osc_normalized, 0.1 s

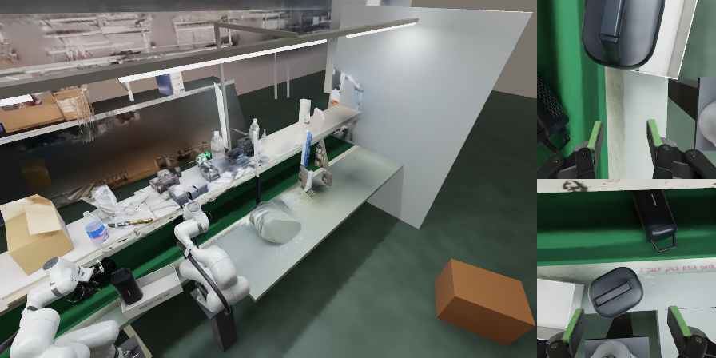R 238 -369 397, 49 -1 -87, -2 -100 0, 91. L 286 201 295, 7 -22 -97, -100 -3 -7, 52. Camera -933 38 1635, 58 -55 -60, -69 -72 0

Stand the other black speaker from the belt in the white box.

[0.000, 0.000, 0.000, 0.000, 0.000, 0.000, -1.00, 0.005, 0.069, -0.060, -0.045, 0.004, 0.030, -0.15]
